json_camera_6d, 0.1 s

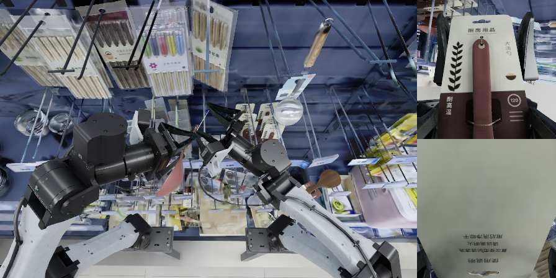R -13 -45 595, -79 -61 7, 41 -61 -68, 93. L -54 16 520, 75 -20 63, 42 -60 -68, 70. Camera 1707, -1 -49 -87
{"right": {"position": [-0.013, -0.045, 0.595], "rotation": [-0.458, 0.505, -0.731, 0.410, -0.609, -0.678], "gripper": 0.093}, "left": {"position": [-0.054, 0.016, 0.520], "rotation": [-0.511, -0.778, 0.366, 0.419, -0.597, -0.684], "gripper": 0.070}}

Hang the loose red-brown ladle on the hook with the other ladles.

{"right": {"position": [-0.013, -0.045, 0.595], "rotation": [-0.459, 0.505, -0.731, 0.410, -0.609, -0.679], "gripper": 0.084}, "left": {"position": [-0.054, 0.016, 0.520], "rotation": [-0.511, -0.778, 0.366, 0.419, -0.597, -0.684], "gripper": 0.065}}
